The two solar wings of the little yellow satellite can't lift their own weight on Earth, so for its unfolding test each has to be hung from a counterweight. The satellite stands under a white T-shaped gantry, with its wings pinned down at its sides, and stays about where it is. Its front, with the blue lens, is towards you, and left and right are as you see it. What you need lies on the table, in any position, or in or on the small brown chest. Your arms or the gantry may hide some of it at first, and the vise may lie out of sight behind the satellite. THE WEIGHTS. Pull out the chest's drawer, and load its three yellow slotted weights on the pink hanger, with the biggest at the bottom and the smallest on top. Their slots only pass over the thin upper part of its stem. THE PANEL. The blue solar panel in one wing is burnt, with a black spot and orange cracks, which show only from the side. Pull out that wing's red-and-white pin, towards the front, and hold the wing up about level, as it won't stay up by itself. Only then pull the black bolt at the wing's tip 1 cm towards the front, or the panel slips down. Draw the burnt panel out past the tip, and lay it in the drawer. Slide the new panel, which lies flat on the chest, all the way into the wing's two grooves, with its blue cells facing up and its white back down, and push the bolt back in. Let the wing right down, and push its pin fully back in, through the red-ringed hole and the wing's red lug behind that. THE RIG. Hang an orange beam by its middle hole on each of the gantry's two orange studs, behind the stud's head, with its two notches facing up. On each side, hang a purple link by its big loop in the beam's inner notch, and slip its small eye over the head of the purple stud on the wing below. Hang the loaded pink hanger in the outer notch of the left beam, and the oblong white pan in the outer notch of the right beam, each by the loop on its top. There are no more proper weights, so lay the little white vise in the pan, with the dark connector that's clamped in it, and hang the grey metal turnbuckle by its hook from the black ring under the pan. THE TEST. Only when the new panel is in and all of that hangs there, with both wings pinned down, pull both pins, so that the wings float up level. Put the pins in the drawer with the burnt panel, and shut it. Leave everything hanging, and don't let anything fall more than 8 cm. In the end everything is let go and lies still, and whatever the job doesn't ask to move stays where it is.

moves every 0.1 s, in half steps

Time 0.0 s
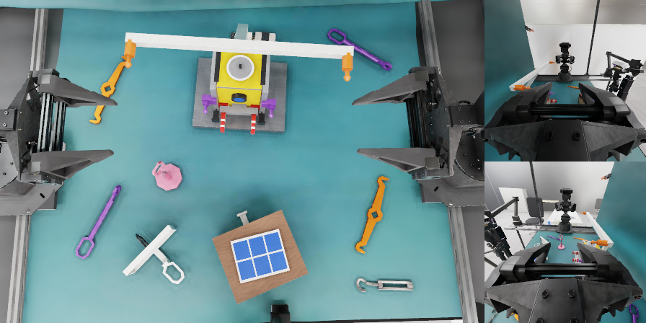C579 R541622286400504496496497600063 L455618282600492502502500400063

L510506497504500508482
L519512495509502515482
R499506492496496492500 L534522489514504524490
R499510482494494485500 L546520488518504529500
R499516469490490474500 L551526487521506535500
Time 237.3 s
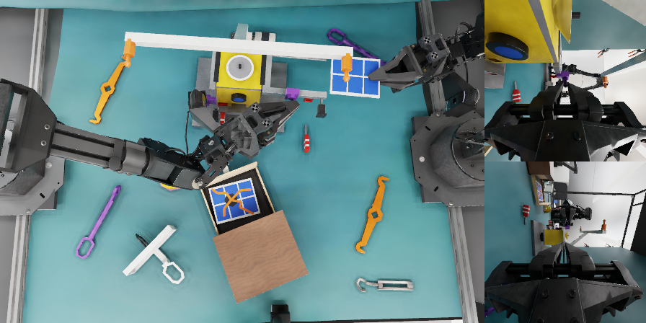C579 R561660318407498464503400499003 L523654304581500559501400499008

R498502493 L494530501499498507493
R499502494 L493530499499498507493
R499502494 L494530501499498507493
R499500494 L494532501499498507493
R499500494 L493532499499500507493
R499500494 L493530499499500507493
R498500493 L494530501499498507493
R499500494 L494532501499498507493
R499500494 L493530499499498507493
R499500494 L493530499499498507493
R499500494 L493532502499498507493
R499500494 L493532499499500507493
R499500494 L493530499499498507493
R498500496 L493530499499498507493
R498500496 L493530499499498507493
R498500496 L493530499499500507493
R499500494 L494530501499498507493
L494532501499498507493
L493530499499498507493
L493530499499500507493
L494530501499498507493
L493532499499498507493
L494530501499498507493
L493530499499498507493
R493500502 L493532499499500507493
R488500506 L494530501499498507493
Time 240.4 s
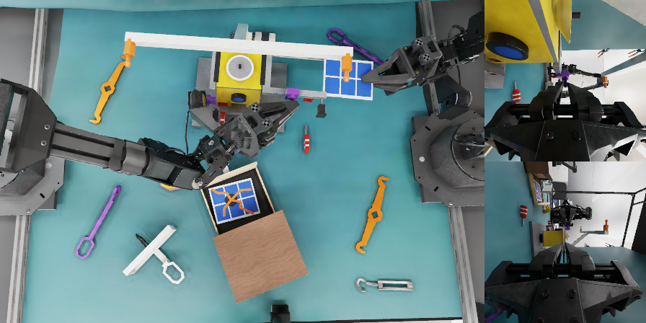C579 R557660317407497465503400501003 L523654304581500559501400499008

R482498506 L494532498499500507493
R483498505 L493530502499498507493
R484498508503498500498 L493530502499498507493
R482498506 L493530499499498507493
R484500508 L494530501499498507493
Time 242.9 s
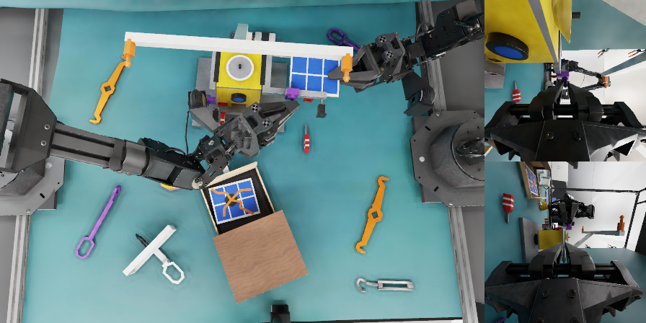C579 R542660319407496464504400500003 L523654304581500559501400499008

R482496506 L493530499499498507493
R481496505 L494530501499498507493
R479496504 L493532499499500507493
R481496505 L493530499499500507493
R481496505 L494530501499498507493
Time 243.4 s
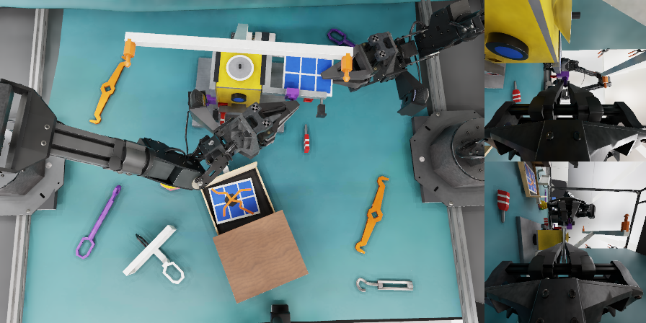C579 R538659319407497464504400500003 L523654304581500559501400499008

R481496505 L494528501499498507493
R481496505 L494530501499498507493
R481496505 L493530499499500507493
R479496504 L493530499499500507493
R481494505 L494528501499498507493
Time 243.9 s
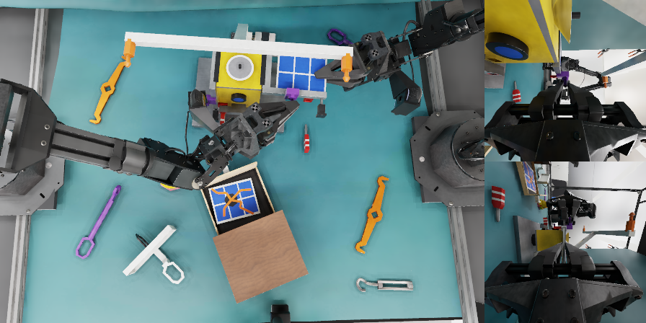C579 R536659319407497464504400500003 L523654304581501559501400499008

R478494505 L494530501499498507493
R478494505 L493530499499498507493
R479494507 L493532499499498507493
R479496504 L496530499499500507493
R479496504 L494530501499498507493
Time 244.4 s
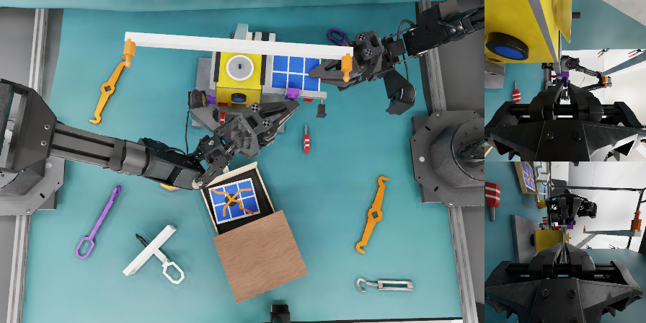C579 R533659319407497464503400500003 L523654304581501559501400499008

R500500500500500500498 L494530501499498507493
R500500500 L494530501499498507493
R502500501 L493530499499500507493
R500500503 L493530499499500507493
R499498502500500500514 L494530501499498507493
R500498503500500500512 L494530501499498507493
R517500511501500498509 L493530499499498507493
R536500516 L493530499499498507493
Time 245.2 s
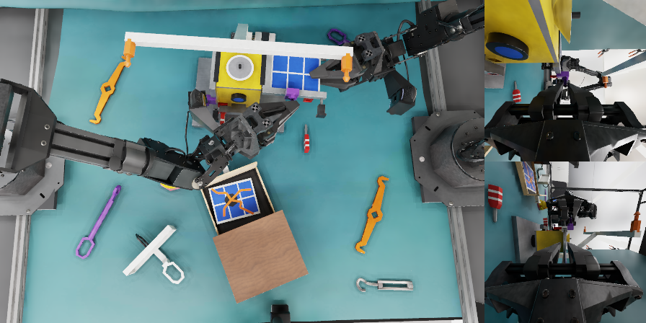C579 R534660319407497463503400500013 L523654304581501559501400499008

R547498522 L494530501499500507493
R548496520 L493530499499500507493
R529492482503498502500 L493532502499498507493
R515490448503494502500 L493530499499498507493
R504488427503490502500 L494530501499498507493
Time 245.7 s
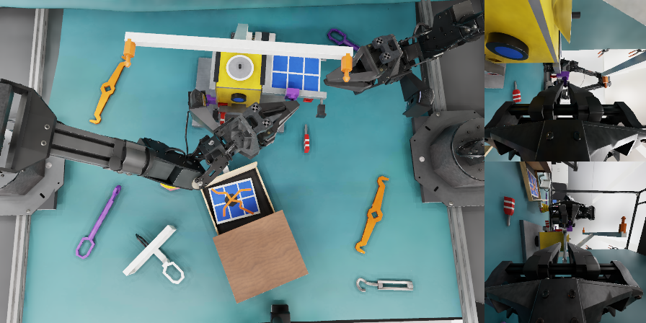C579 R541660316408497462503400501013 L523654304581501559501400499008

R503486423503490502500 L493530499499498507493
R503486426503492502500 L493530499499498507493
R503488428503492502500 L494528501501500506493
R502490453503494502500 L493532502499498507493
R497494462 L493532499499498507493
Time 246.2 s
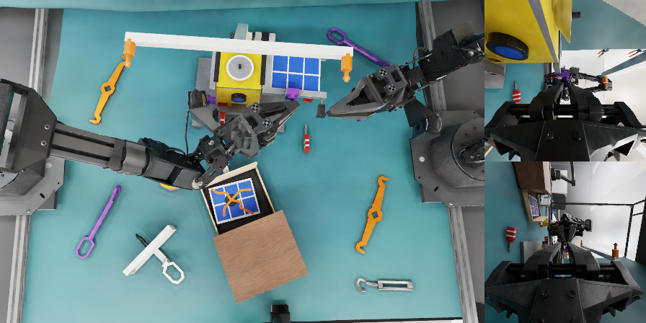C579 R541658301410496456504400501013 L523654304581501559501400499008

R493494467 L494528501499498507493
R492496468 L496528499499500507493
R489494476 L493530499499500507493
R488496483 L494530501499498507493
R488496483 L494530501499498507493
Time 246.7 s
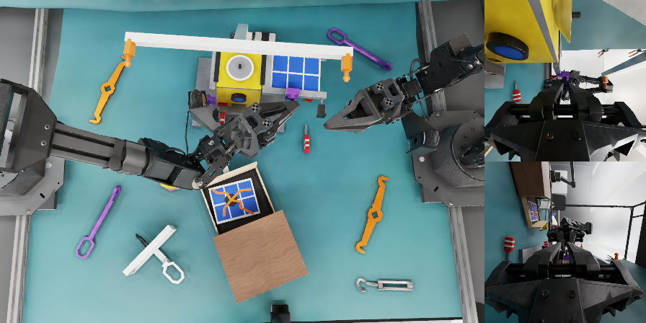C579 R539658295411496455504400501013 L523654304581501559501400499008

R492496488 L493530499499498507493
R488494496 L494528501501500506493
R484494500 L493530499499498507493
R483496502 L494530501499498507493
R481494505 L493530499499498507493
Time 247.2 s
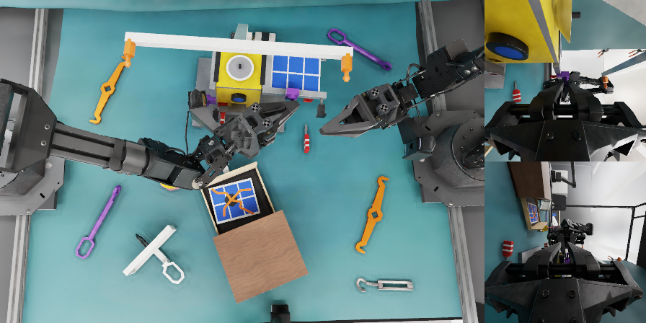C579 R537658293411497455503400501013 L523654304581501559501400499008

R484494508 L493530499499500507493
R488494508 L494530501499500507493
R493494509 L493530499499498507493
R494494508 L493530499499498507493
R494494508 L493530499499498507493
R494494508 L493530502499498507493
R494494508 L493530499499500507493
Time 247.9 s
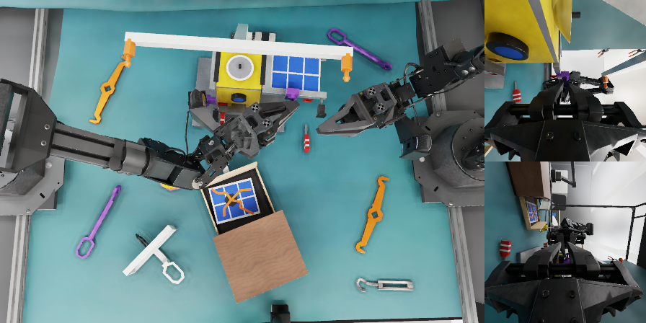C579 R536658293411497456503400500013 L523654304581501559501400499008

R496496505 L493530499499500507493
R498496503 L493532499499498507493
R498496503 L494528501501498506493
R499496502 L493530499499498507493
R499498502 L493530502499498507493
R498498503 L493530499499498507493
L493532502499498507493
L493530499499500507493
L493530499499500507493
L494532501499498507493
L494528501499498507493
L493530499499498507493
L493530499499500507493
R502498507 L493530499499500507493
R503498512 L494528501499498507493
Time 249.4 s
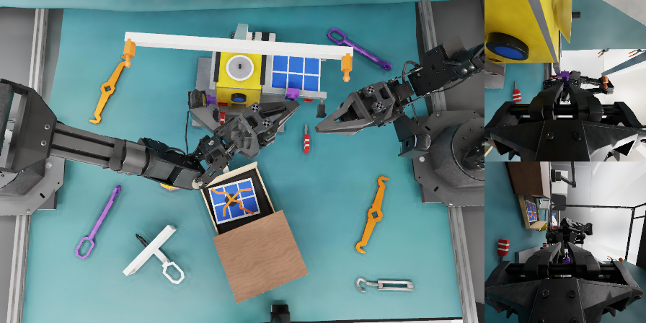C579 R536658294411497455504400500013 L523654304581501559501400499008

R502498514 L494528501499498507493
R502498517499502502500 L493530499499498507493
R502500517 L493530499499498507493
R502500517 L493530499499500507493
R503502518 L494528501499498507493
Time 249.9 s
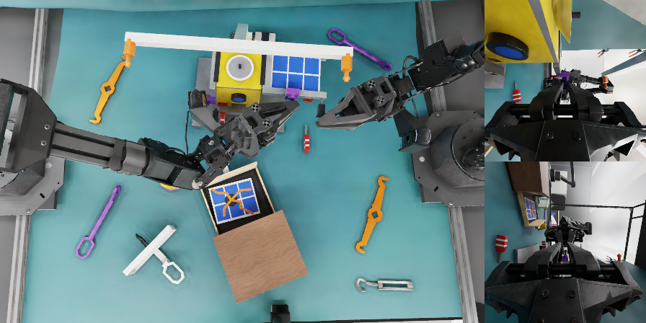C579 R536657296411496455505400499014 L523654304581501559501400499008

R502502520 L493532499499498507493
R503502522 L493532499499498507493
R501502524 L494528501501500506493
R501502524 L493530499499500507493
R503502522 L493530499499498507493
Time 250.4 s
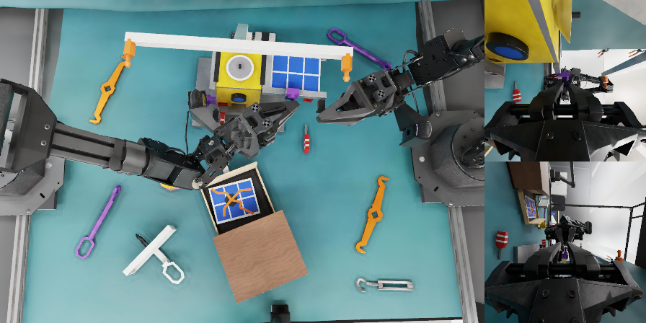C579 R536657298411496454505400500014 L523654304581501559501400499008

R499502527500506500500 L494528501499498507493
R500502526499508502500 L493530499499498507493
R500500500500500500500 L493530499499498507493
L493530502499498507493
L493530499499498507493
L493528499501498506493
L494528501501498506493
L494530501499500507493
R510498490500504500500 L494528501499498507493
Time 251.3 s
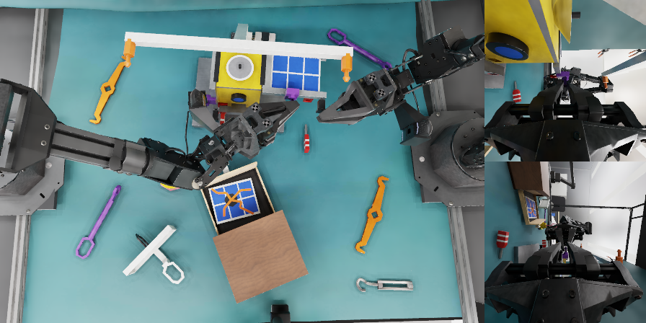C579 R537657298412496453505400500014 L523654304581501559501400499008

R520496475500508500500 L494532501499498507493
R535494469501502498500 L494528498499498507493
R549496467501492496500 L494530501499498507493
R538508459506476489500 L494528501501498506493
R521516451510466487500 L494530501499498507493
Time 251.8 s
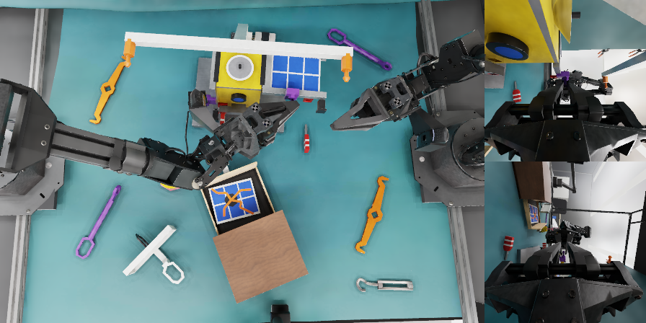C579 R543656293414500449503400496014 L523654304581501559501400499008

R513524442514458486500 L494530501499498507493
R510524442516456487500 L494530501499500507493
R512524446518456487500 L494530501499500507493
R514524450520458488500 L494528501499498507493
R518524455522458489500 L493530499499498507493
